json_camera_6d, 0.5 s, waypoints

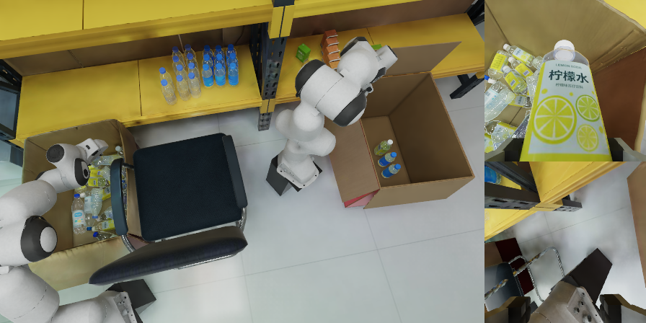R 429 -298 1282, -55 45 70, 84 28 47, 55. L -694 -13 1314, -1 6 100, 74 -67 4, 56. Camera 1734, 0 -34 -94
{"right": {"position": [0.429, -0.298, 1.282], "rotation": [-0.014, -0.844, 0.535, 0.837, 0.283, 0.469], "gripper": 0.055}, "left": {"position": [-0.694, -0.013, 1.314], "rotation": [-0.674, -0.738, 0.038, 0.739, -0.673, 0.043], "gripper": 0.056}}

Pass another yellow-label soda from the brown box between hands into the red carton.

{"right": {"position": [0.271, -0.307, 1.191], "rotation": [-0.332, -0.879, 0.342, 0.712, 0.005, 0.702], "gripper": 0.057}, "left": {"position": [-0.558, -0.139, 1.212], "rotation": [-0.239, -0.958, -0.156, 0.940, -0.189, -0.283], "gripper": 0.016}}
